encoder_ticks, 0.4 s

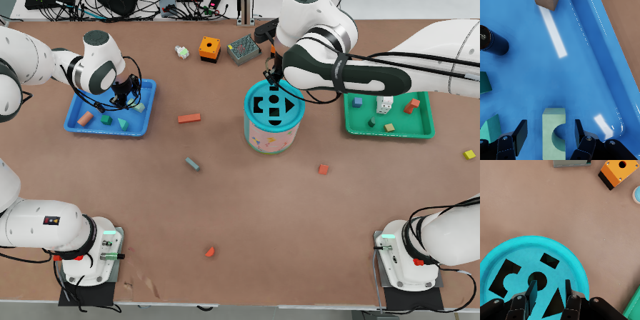R joints 22 10 22 -109 -9 125 20, 464 -106 265, 14 2 -99, 49 -87 5, 39. L joints -2 20 -6 -131 16 151 -83, 530 470 40, 3 9 -100, 88 -47 -1, 62. Camera -98 3 1024, 36 2 -93, 1 -100 -2
2297,2163,2303,808,1942,3473,2273,39,2026,2279,1978,558,2231,3763,1099,62

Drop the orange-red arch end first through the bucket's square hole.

2247,2043,2268,659,2017,3515,2223,61,2024,2291,1987,559,2245,3785,1094,61
